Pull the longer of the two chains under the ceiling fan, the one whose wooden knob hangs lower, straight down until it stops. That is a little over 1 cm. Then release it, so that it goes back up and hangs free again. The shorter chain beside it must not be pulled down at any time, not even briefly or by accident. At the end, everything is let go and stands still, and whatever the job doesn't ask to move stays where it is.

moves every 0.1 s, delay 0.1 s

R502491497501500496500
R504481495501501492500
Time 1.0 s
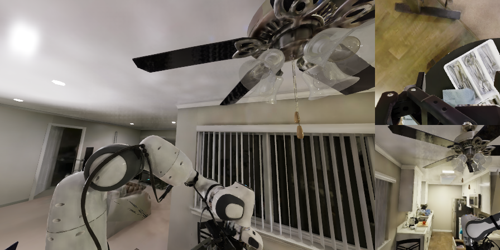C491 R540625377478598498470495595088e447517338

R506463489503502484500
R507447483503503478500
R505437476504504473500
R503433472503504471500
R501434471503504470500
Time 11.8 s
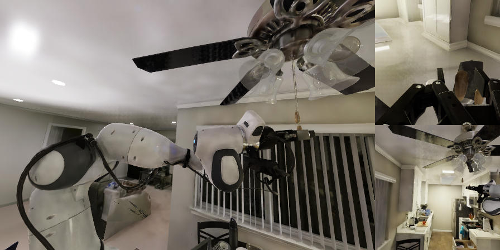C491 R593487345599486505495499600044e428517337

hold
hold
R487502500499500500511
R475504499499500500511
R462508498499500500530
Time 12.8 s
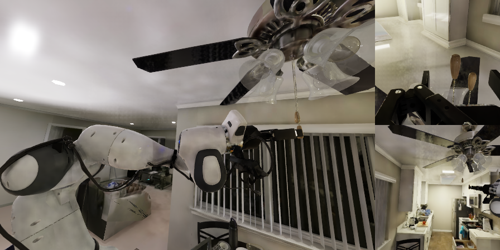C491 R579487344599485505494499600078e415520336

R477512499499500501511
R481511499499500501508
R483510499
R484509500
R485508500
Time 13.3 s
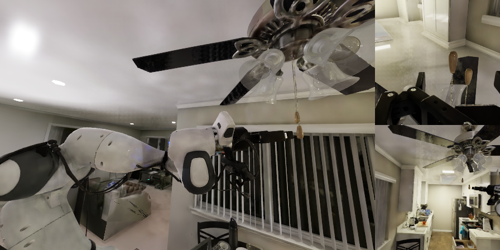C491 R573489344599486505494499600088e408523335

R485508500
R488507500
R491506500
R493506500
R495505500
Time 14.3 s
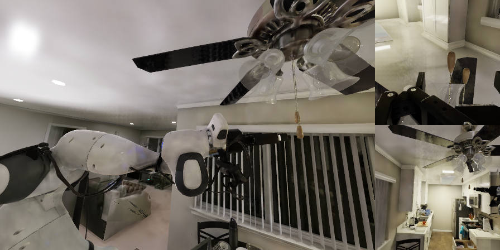C491 R569491344599487506494500600088e405525335

hold
hold
hold
hold
hold
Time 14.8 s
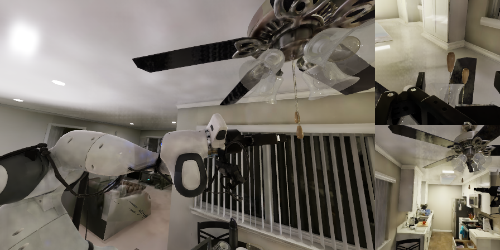C491 R569491344599487506494500600088e404525335

hold
hold
hold
hold
hold
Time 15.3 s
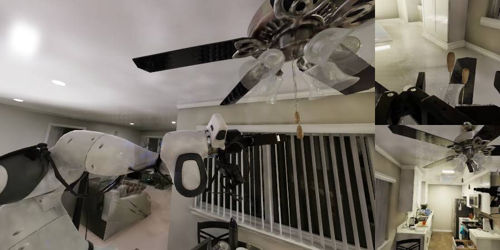C491 R569491344599487506494500600088e404525335

hold
hold
hold
hold
hold
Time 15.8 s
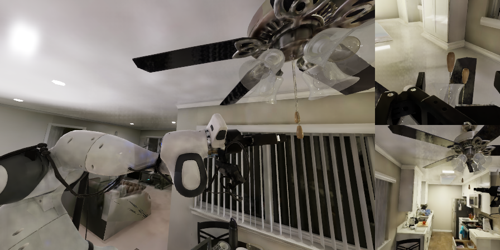C491 R569491344599487506494500600088e404525335

done
